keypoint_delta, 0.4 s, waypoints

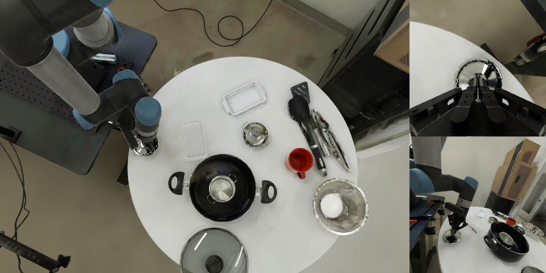R -232 1109 239, -23 97 -12, -50 0 87, 3. Camera 1179, 0 97 23, 100 0 0

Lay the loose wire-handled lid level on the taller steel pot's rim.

R501490500498499503503499495
